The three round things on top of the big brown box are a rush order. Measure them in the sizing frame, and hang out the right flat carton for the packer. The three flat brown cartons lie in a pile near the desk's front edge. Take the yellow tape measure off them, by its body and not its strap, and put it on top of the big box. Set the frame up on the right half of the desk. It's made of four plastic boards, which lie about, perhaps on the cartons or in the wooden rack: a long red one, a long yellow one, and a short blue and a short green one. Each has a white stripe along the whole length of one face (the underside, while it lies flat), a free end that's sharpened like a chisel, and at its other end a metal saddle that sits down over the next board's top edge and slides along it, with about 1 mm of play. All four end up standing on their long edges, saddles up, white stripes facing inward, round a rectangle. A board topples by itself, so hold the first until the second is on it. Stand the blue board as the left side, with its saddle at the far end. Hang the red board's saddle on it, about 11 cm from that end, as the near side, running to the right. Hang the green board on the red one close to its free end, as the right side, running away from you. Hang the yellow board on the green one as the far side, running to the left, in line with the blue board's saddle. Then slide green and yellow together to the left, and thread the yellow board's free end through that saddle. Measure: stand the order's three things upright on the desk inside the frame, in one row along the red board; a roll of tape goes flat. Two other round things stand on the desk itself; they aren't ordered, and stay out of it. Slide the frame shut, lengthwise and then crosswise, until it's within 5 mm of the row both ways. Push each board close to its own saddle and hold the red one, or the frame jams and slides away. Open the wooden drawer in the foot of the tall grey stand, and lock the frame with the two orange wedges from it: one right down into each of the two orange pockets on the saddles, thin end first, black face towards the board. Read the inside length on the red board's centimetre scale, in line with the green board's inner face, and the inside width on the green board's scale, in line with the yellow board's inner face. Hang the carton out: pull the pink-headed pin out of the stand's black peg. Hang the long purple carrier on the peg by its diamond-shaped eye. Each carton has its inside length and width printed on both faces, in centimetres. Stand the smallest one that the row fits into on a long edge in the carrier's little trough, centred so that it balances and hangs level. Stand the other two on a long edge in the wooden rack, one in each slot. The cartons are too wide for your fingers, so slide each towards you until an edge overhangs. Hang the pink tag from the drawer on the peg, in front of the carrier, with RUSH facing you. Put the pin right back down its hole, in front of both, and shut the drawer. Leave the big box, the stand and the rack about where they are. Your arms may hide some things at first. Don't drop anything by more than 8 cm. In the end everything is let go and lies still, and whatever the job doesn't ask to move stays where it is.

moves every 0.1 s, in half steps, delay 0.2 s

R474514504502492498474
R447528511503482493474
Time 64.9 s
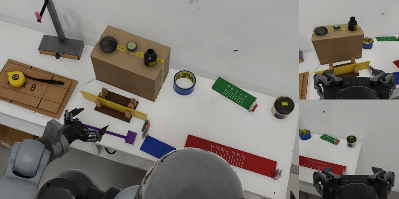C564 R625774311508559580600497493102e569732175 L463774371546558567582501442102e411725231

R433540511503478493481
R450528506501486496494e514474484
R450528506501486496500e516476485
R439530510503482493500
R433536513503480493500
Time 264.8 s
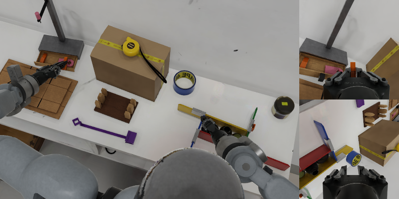C564 R549779369478566571442432545029e636739261 L422803442548542577583451475014e392698331

R442462495502502524500 L557496462504496475500
R440458496502502526500 L559492464506494475500
R438460494502502526500 L564494459504494475500
R455482511503502518500 L567494461502494475500
R463504524502502512500 L567492463504494475500
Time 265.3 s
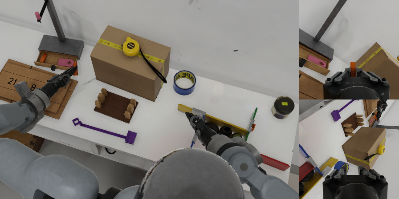C564 R535769368465559573459421545029e631745261 L434800434550526583572435477014e391700329

R469518531502502510500 L572492460504494475500
R479514520501502508500 L550496472501498484500e498522486
R493508505 L549494476499498484500e495520483
L549490476499494480500
L571490466500494476500
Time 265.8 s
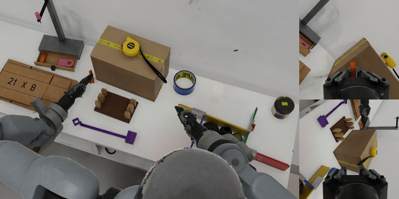C564 R527770373461554575468416544029e625750263 L449799425550515585560423478014e392705329

L553492475499496484500
L551492475497498484500
L553486477497496480500e498526478
L572486468496496476500e500538474
L549490478497496484500
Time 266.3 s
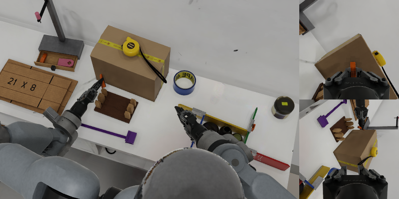C564 R527770373461554575468416544029e625750263 L461797419548508587548414481014e393710327

L547488480495496485500
L553484479493496481500
L574482470490498475500e502534473
L549484480493498485500e497530468
L543484479491496483500
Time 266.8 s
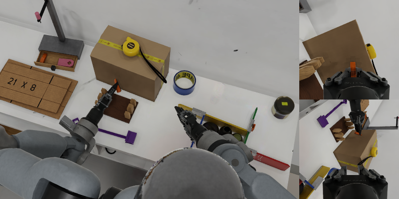C564 R527770373461554575468416544029e625750263 L476794413546504589533406487014e394716324

L553480477489496480500
L570478468486498476500
L566476467484498476500e502532463
L564474467484498476500e500536453
L552476471484496478500
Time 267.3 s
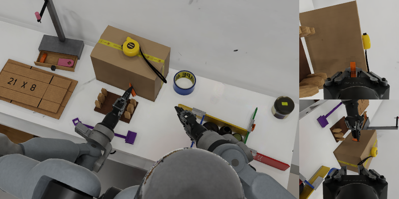C564 R527770373461554575468416544029e625750263 L490791406545506589517401498014e394722319

L554474473482498479500
L557474466480498477500e504530463
L548476472485498480500e504534453
L544476471482496479500
L549470468478496477500
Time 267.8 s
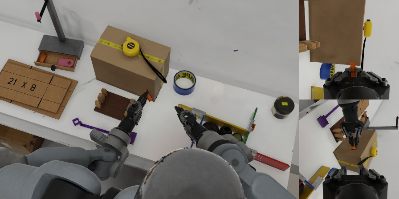C564 R527770373461554575468416544029e625750263 L504786398545512589498401514014e395730310

L544474471483498483500
L538474473485498482500e510532448
L536480474481498483500e513540433
L534478472481496483500
L518480489492498489500
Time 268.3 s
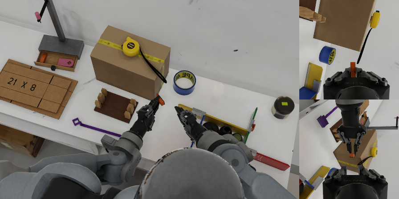C564 R527770373461554575468416544029e625750263 L514782391545519587482406530014e397736302

L516486487492498491500e514522459
L516490487490498491500e518528448
L518488485490498491500
L511488492495498493500
L511490492495498495500e518520459
